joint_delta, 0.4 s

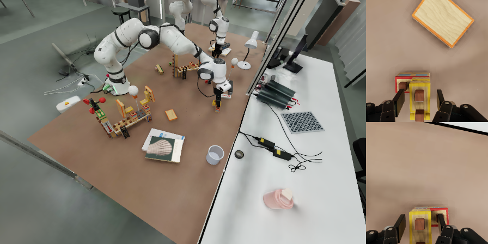R joints 25 56 -15 -70 18 138 -9, 791 -320 56, 25 5 -97, 27 -96 2, 55. L joints -41 27 16 -116 -10 140 5, 551 280 64, 0 -1 -100, -40 -92 1, 54. Camera 865 -1173 860, -23 55 -80, 89 46 6

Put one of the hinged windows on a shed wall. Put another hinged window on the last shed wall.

R490506511512510498493460 L500521499517501502497460
